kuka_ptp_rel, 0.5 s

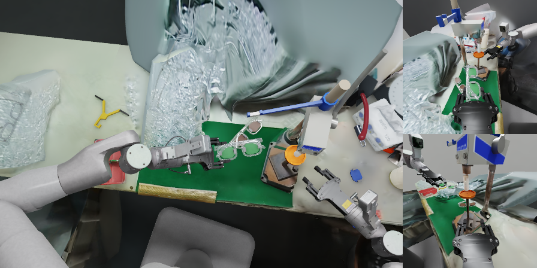R joints 5 60 -34 -78 55 -23 48, 423 -253 106, 52 83 -19, 85 -53 -1, 44. L joints -36 61 59 -120 -53 23 -11, 396 27 172, 43 -78 -45, -89 -45 -6, 44. Camera 195 28 1003, 27 8 -96, 30 -96 0

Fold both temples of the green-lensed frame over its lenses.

R: PTP_REL {A1 0.05, A2 -0.04, A3 0.04, A4 0.07, A5 0.00, A6 0.07, A7 0.09}
R: GRIP(45.1)
L: PTP_REL {A1 -8.15, A2 -17.91, A3 0.67, A4 13.19, A5 6.31, A6 7.57, A7 -6.67}
L: GRIP(0.0)
